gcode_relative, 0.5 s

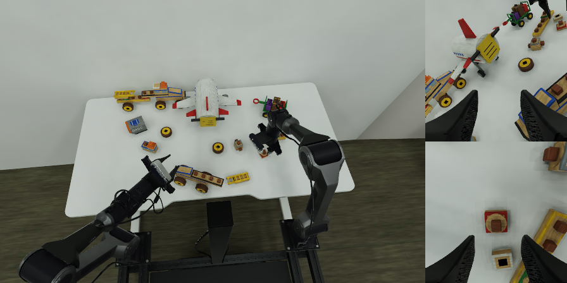R 347 -240 64, 1 0 -100, 93 36 1, 49. L 245 144 192, 75 -57 -35, -66 -56 -50, 45. Camera -145 19 1007, 50 -3 -87, -7 -100 -1

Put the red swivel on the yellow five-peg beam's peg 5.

T1 G91 G1 X0.4 Y-0.1 Z-0.7 A0.5 B0.1 C0.2 S49.9
T2 G91 G1 X0.0 Y0.0 Z0.0 A0.0 B0.0 C0.0 S46.0
